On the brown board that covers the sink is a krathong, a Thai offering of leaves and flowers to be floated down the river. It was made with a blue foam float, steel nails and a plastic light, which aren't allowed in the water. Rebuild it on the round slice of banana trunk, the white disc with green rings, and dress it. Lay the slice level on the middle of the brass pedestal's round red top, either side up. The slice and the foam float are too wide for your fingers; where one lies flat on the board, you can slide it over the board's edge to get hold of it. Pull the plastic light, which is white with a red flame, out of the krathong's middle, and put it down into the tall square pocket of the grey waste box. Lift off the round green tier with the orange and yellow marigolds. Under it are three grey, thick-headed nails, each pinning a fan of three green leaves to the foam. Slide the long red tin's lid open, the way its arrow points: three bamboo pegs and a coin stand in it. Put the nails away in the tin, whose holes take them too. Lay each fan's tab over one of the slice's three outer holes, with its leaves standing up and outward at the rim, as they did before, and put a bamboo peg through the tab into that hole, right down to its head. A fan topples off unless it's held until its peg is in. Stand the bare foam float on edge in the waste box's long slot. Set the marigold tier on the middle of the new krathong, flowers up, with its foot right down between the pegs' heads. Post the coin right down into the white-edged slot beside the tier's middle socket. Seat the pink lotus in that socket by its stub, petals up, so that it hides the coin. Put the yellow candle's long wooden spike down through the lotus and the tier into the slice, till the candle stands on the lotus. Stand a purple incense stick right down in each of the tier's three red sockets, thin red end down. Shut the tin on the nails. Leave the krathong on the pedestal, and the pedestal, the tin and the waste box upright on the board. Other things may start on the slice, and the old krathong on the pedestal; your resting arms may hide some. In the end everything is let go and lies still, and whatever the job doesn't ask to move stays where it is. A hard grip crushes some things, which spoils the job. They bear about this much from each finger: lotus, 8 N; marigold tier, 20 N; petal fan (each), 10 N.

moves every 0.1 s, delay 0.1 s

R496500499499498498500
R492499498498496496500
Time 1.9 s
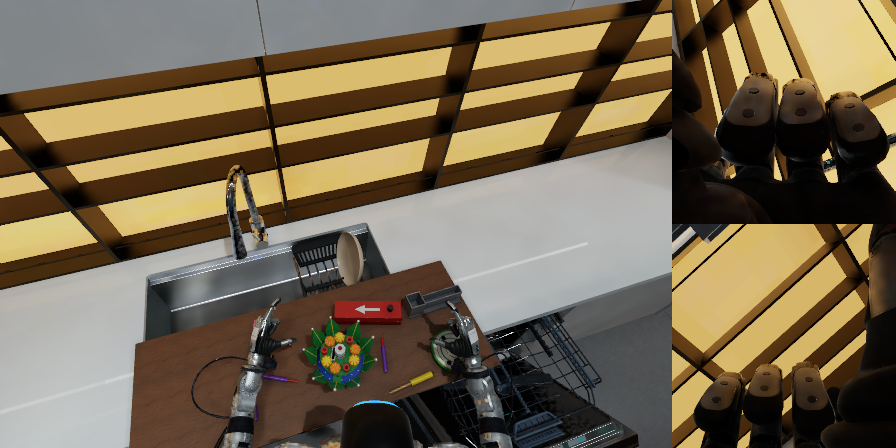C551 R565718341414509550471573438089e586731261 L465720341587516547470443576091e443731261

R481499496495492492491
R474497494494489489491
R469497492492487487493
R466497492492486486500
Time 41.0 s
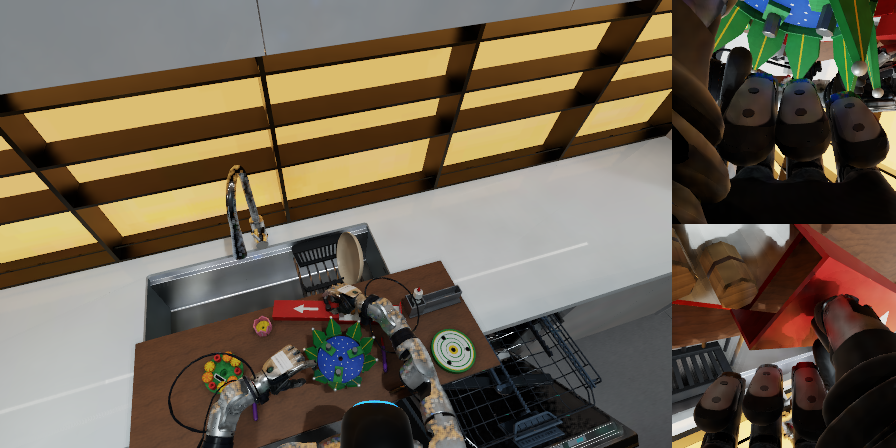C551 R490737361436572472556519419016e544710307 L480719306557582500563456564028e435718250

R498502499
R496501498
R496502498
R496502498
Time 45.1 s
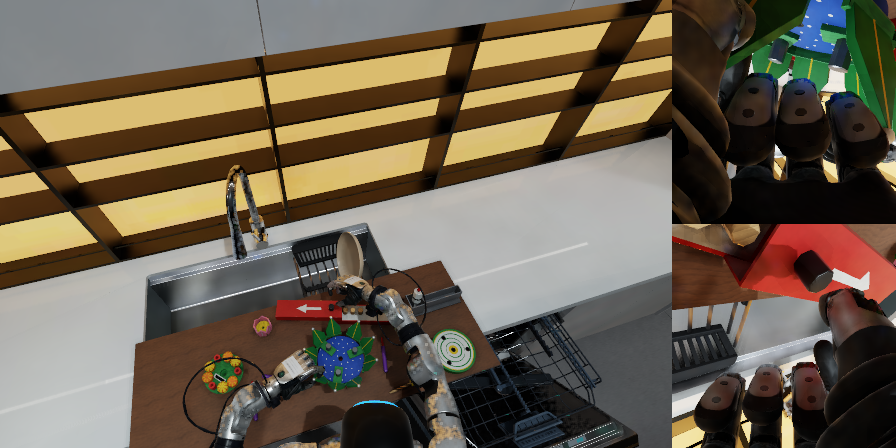C551 R494728363435571472555519419024e549707308 L486727306558581500562456564004e438723249

hold
hold
R500500499e499499500
R499497498499499499500e500499500
R497493495500497499500e502498500
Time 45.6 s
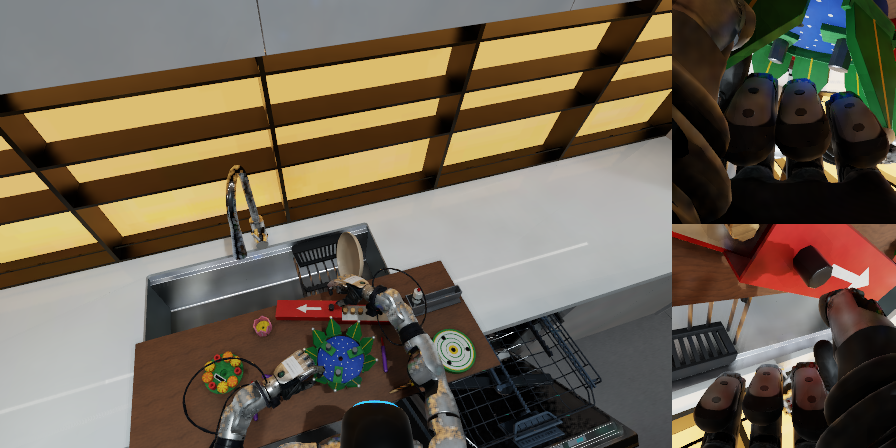C551 R494727363435570472555519419024e549707308 L486727306558581500562455564004e438723249

R496489493500497498500e503498501
R496483490501496498500e507497501
R495478486501495498500e508496501
R495476482500494497500e508496501
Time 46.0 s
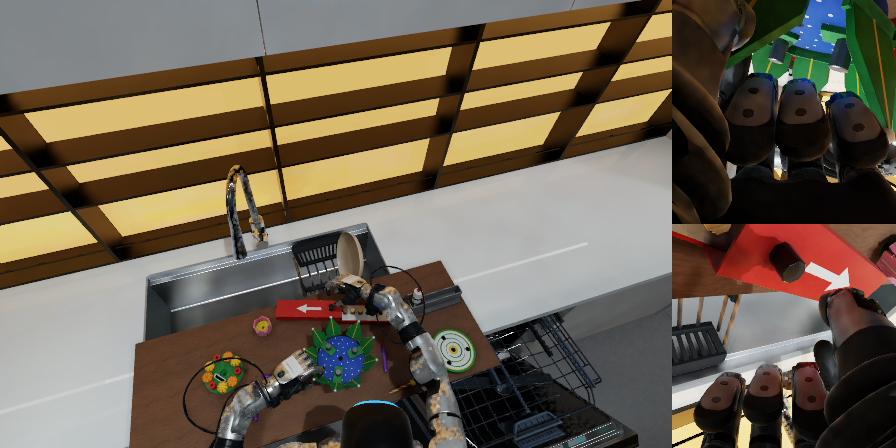C551 R493723360437572470559518421024e550706308 L486727306558581500562455564004e438723249

R495475478500493496500e508495501
R496473475501493496500e509495500
R499472472501493496500e511494500
R500473467501492495500e512494500
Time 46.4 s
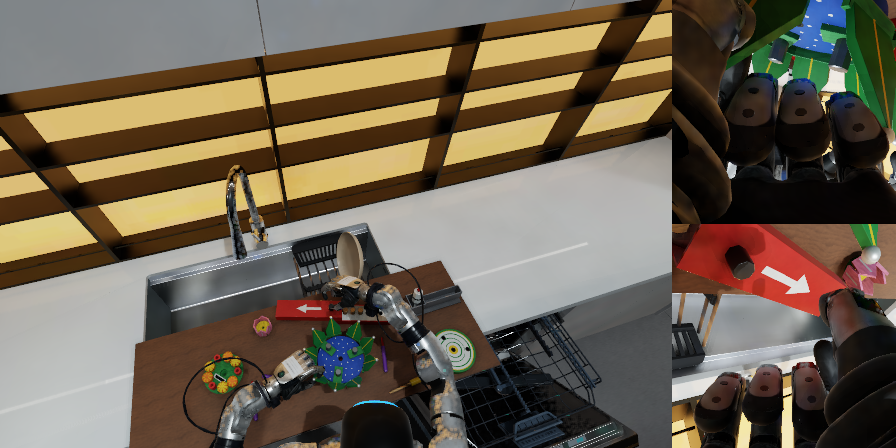C551 R491715353444575465566515426024e554704308 L486727306558581500562455564004e438723249

R502475464501492494500e512494500
R504478461501492494500e511494499
R507481460501492494500e512495499
R509485460501493493500e511495498
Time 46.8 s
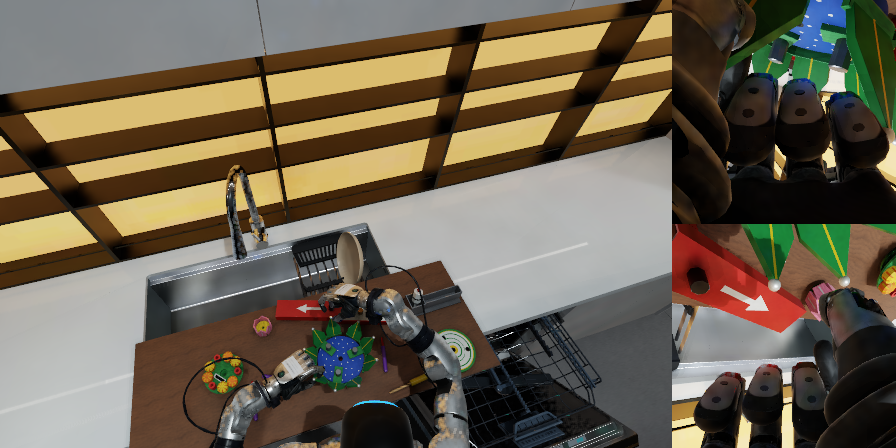C551 R492707340454579460574510434024e558702308 L486727306558581500562455564004e438723249

R511488462502494493500e510495498
R512491465502495493500e510495498
R512494469501495494500e509496498
R512496473501496494500e507497498
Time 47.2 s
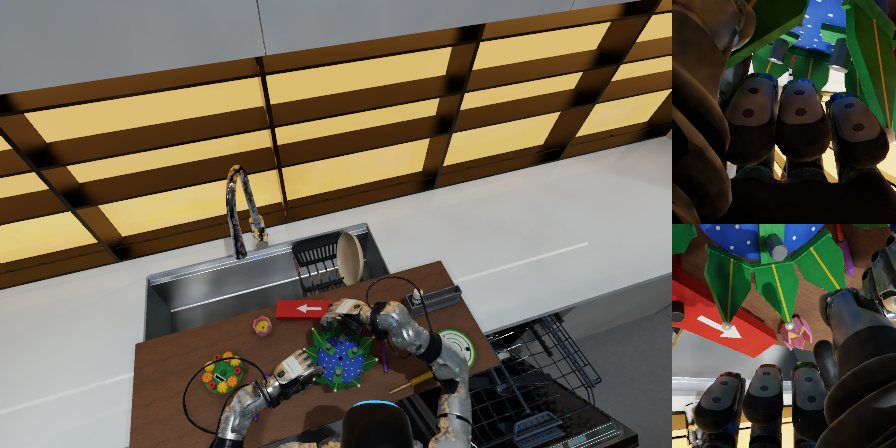C551 R495704326465583457580503441024e562701308 L486727306558581500562455564004e438723249

R511498478501497495500e506498498
R509498485501499497500e505498499
R506498492e504499499
R503498498e502500499
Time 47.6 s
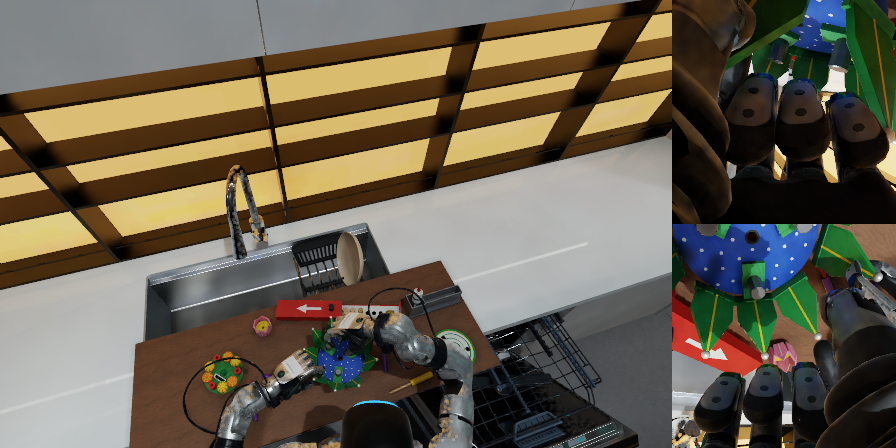C551 R498704317473586456584498445024e563700307 L486727306558581500562455564004e438723249

R502498502
R502498504
R502498504
R502498504
R502498504
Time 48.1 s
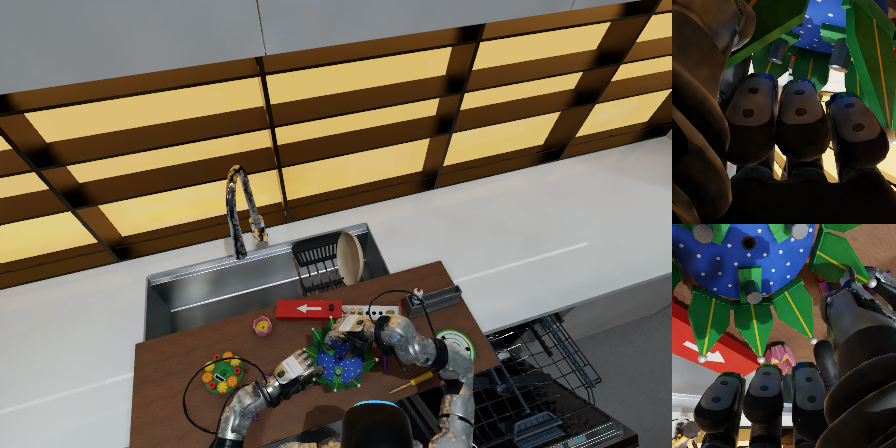C551 R498704316473586456584498445024e564699307 L486727306558581500562455564004e438723249

R501498503
R501500503
R501500502
hold
